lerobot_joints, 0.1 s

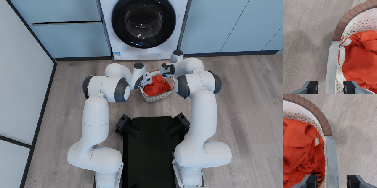R joints 0 52 1 -93 -1 144 26, 676 -238 162, 0 0 -100, 35 -94 0, 35. L joints -12 44 -8 -108 11 152 -3, 576 35 159, -1 -1 -100, 35 -94 0, 32. Camera -114 19 1321, 48 1 -88, -3 -100 -2
{"right_j1.pos": 0.3, "right_j2.pos": 51.6, "right_j3.pos": 0.6, "right_j4.pos": -92.8, "right_j5.pos": -0.9, "right_j6.pos": 144.2, "right_j7.pos": 26.2, "right_grip.pos": 45, "left_j1.pos": -12.2, "left_j2.pos": 44.5, "left_j3.pos": -7.9, "left_j4.pos": -108.5, "left_j5.pos": 11.3, "left_j6.pos": 152.0, "left_j7.pos": -3.2, "left_grip.pos": 42}

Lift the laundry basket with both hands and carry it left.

{"right_j1.pos": 0.3, "right_j2.pos": 51.9, "right_j3.pos": 0.6, "right_j4.pos": -92.5, "right_j5.pos": -0.9, "right_j6.pos": 144.1, "right_j7.pos": 26.2, "right_grip.pos": 44, "left_j1.pos": -12.2, "left_j2.pos": 44.7, "left_j3.pos": -7.9, "left_j4.pos": -108.2, "left_j5.pos": 11.3, "left_j6.pos": 151.9, "left_j7.pos": -3.2, "left_grip.pos": 35}
